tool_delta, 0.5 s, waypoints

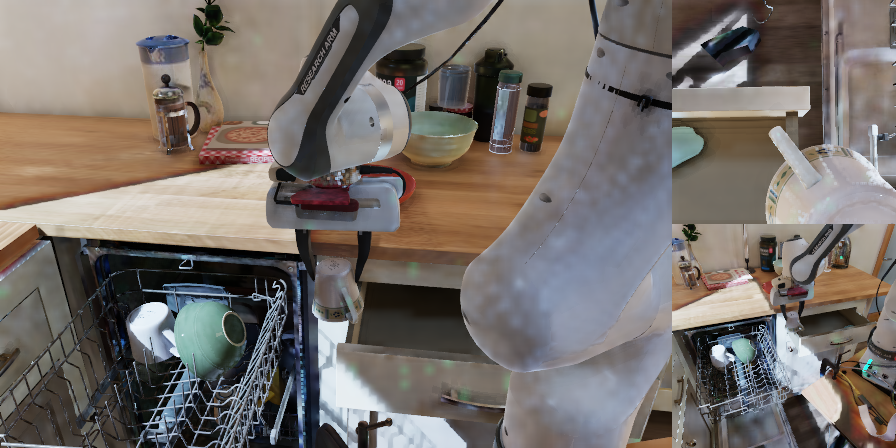R -1 469 736, 3 100 -3, -99 3 13, 65. Camera 459, 0 46 89, 100 0 0

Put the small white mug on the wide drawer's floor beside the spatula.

R483402542495499536459
